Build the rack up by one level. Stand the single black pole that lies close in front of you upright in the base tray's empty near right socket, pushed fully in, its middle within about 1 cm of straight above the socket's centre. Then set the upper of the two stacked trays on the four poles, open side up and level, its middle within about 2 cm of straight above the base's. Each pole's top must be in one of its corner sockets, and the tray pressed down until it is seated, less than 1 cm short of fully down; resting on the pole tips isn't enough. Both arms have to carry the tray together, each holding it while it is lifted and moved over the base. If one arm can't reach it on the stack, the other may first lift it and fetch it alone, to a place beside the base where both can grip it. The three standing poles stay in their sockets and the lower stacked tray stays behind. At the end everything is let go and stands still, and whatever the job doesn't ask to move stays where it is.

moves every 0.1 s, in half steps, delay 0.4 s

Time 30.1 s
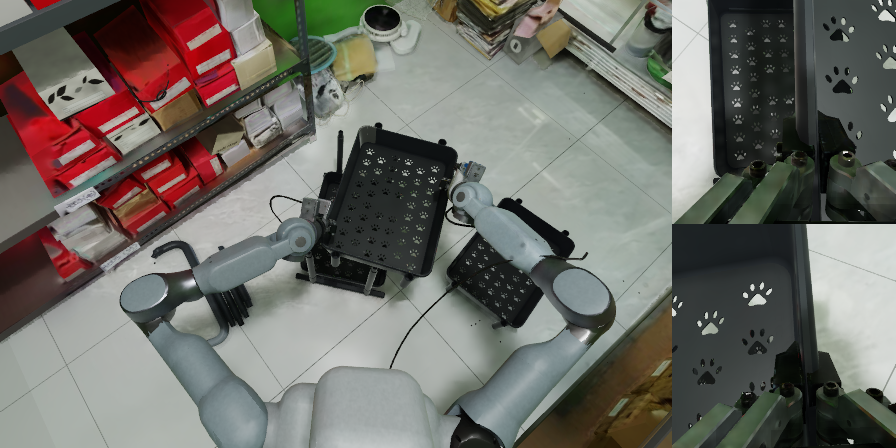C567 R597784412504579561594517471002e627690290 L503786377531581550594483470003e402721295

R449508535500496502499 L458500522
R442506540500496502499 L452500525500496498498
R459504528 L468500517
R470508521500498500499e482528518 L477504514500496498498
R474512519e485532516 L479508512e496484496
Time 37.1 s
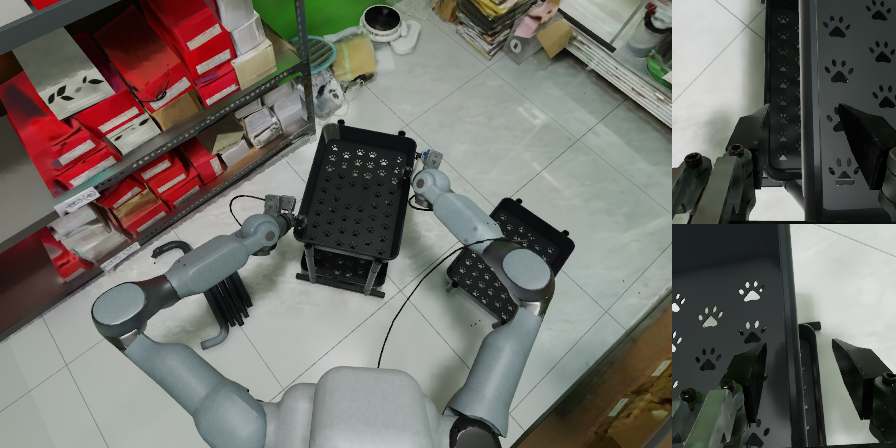C567 R572790424500580560596517478045e614703303 L476791382527581552596482478044e392709283

R497478492e513500491 L492476501
R489504495e504510500 L504502496
R496504496
hold
R496500498
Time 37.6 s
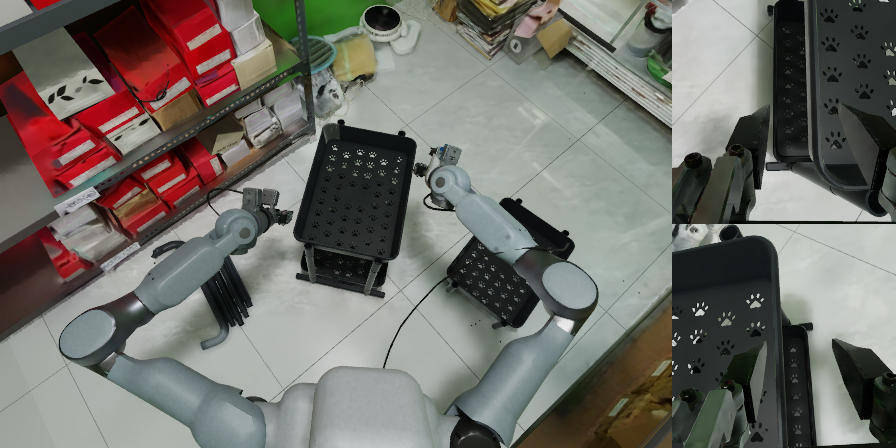C567 R576773417499579561596517479045e623695295 L468774378527581553596482478044e386705273

hold
hold
hold
hold
hold
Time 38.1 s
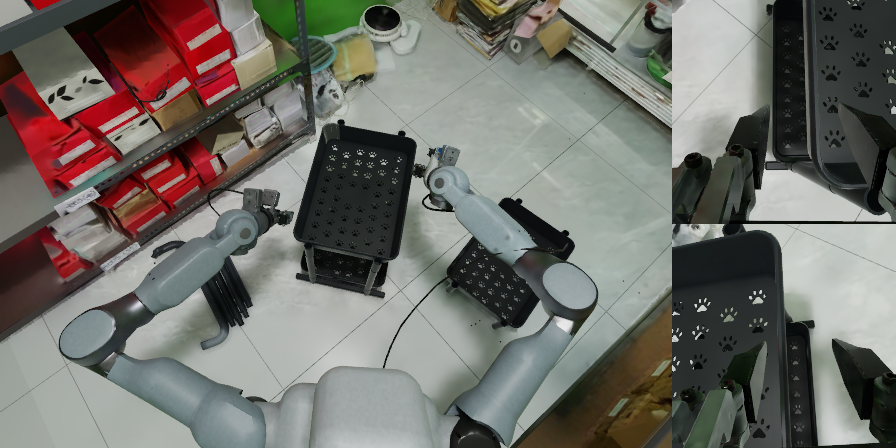C567 R576773416499579561596517479045e624695295 L468774378527581552596482478044e386705273

hold
hold
hold
hold
hold
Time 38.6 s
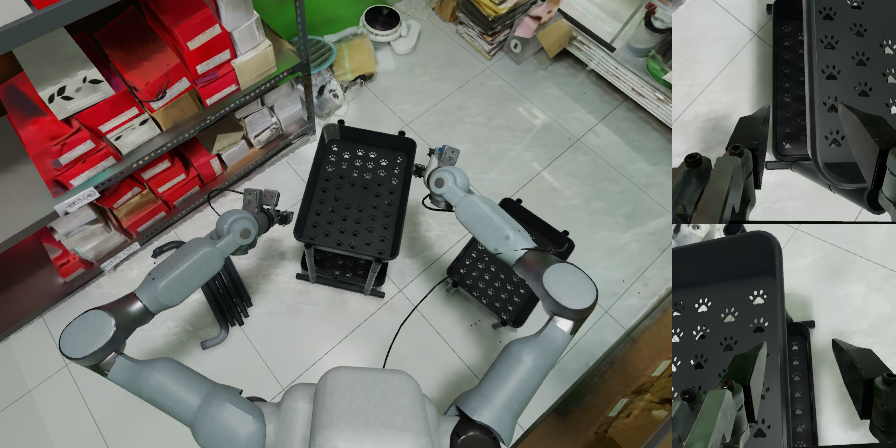C567 R576773416499579561596517479045e624696295 L468774378527581552596482478044e386705273

hold
hold
hold
hold
hold
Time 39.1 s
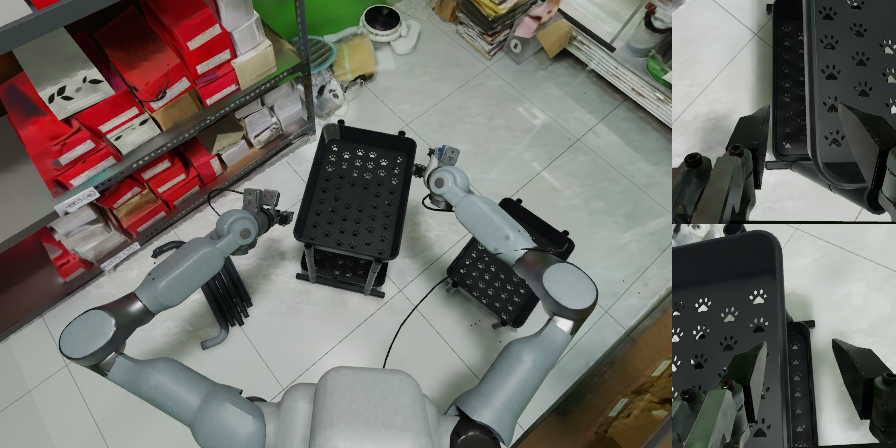C567 R576773416499579561596517479045e624696295 L468774378527581552596482478044e386705273

done
